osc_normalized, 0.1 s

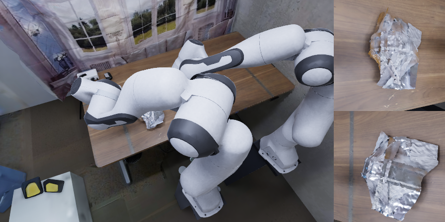R 467 205 268, -2 45 -90, 0 -90 -45, 77. L 429 469 275, -1 -46 -89, 0 -89 46, 77. Camera -74 467 1017, 48 -22 -85, -41 -91 0

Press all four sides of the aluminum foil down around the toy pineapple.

[-0.016, -0.007, 0.004, 0.000, 0.000, 0.000, -0.99, 0.000, 0.000, 0.000, 0.000, 0.000, 0.000, -1.00]
